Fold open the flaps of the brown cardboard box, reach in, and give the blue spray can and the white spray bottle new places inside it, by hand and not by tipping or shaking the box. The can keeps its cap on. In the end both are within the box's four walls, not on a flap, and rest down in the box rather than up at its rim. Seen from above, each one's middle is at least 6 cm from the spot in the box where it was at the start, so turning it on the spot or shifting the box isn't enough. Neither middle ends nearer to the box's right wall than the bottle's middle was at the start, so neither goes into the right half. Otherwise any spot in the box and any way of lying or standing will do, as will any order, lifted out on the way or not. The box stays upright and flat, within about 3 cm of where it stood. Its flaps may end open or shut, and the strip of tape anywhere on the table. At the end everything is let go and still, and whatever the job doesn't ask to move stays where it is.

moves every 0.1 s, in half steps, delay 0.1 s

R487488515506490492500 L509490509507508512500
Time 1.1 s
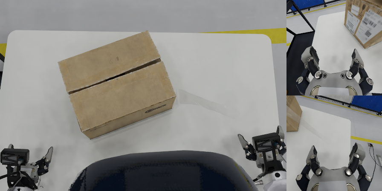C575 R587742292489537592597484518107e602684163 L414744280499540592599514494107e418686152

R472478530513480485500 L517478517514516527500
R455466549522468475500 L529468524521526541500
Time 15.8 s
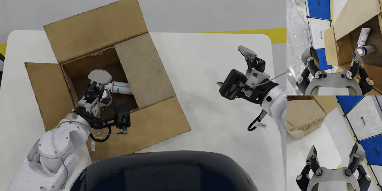C575 R563707332444539573548444567107e610684208 L477714324544537582499591459107e415692201

R594516506492520507500 L514508527
R570514502494514504500 L503502508
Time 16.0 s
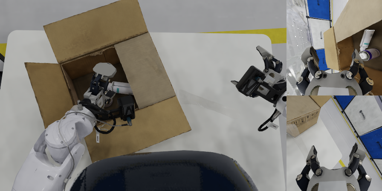C575 R573708333448539576555447565107e613683206 L479715327544537582499591459107e417692205

R536508500496506502500
R514504499
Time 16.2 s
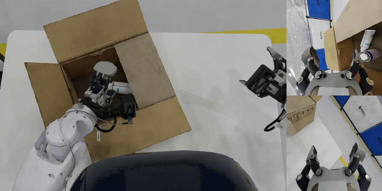C575 R577709333450540577557448564107e613682205 L479715327544537582499591459107e417692205

hold
hold
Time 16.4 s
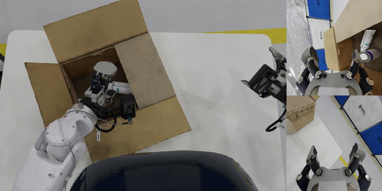C575 R577709333450540577557449564107e613682205 L479715327544537582499591459107e418692206

hold
L515518513
L530538528
L540548533
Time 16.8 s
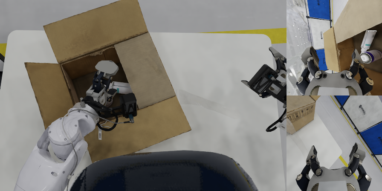C575 R577709333450540577557449564107e613682205 L482718330544537582499591460107e421692208

L538548532
L536540532
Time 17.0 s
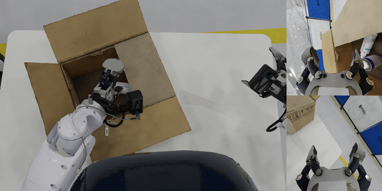C575 R577709333450540577557449564107e614682205 L486723333544537582499591460107e425693211

L532534530
L521492519
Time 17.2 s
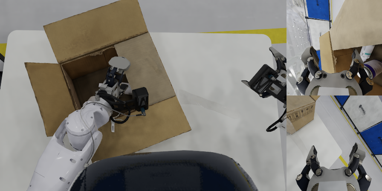C575 R578709333450540577557449564107e614682205 L489726336544537582499591459107e428693214

L512456507
L514426507
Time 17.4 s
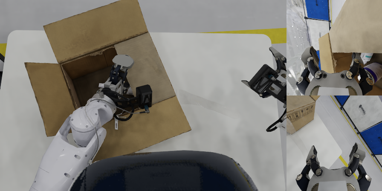C575 R578709333450540577557449564107e614682205 L491723337544538581498591459107e429692216

L517420511
L527422514
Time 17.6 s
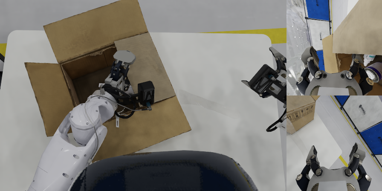C575 R578709333450540577557449564107e614682205 L492716338543538582498591459107e429692217

L535424516
L545432521497496492500
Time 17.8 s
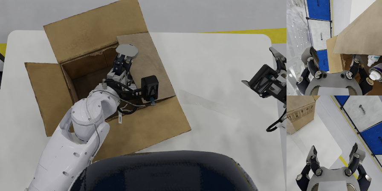C575 R578709333450540577557449564107e614682205 L496709339543538582498591459107e431691219

L548438527493490488500
L554452533485484483500
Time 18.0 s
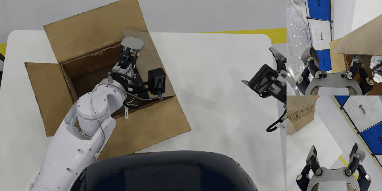C575 R578710333450540577557449564107e614682205 L501702342542538582503590456107e437690223

L558464538479480477500
L564484540478478475500
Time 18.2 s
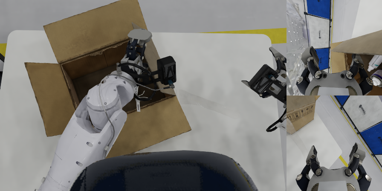C575 R578710333450540577557449564107e614682205 L506698346539541582513586451107e446689226

L564502540478478475500
L558520534479478477500
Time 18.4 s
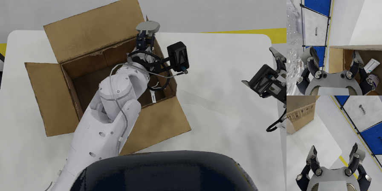C575 R578710333450540577557449564107e614682205 L513698350536544582525580446107e455686229

L550528529479480479500
L512530501481478481500
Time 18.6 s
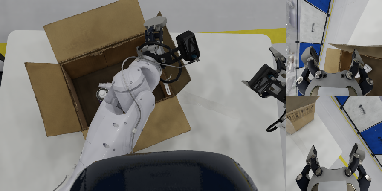C575 R578710333450540577557449564107e614682205 L518701353534547581535574443107e462683231

L475522478483472483500
L449528455478460475494e509532454
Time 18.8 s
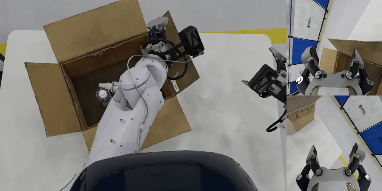C575 R578709333450540577557449564107e614682205 L516704351528550582545568443107e465684229

L440530442472450466494e511534447
L430534435470446466492
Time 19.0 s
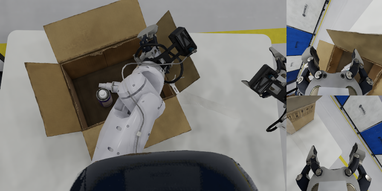C575 R578709333450540577557449564107e614682205 L509707346519556581563556446103e467687224

L428534431468444464494
L420542439472440464491
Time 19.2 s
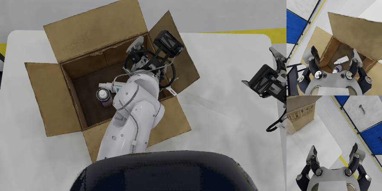C575 R578709333450540577557449564107e614682205 L501710339510563577579542456099e471689219

L411550448474436466494e496516472
L405560452474436468491e481514485
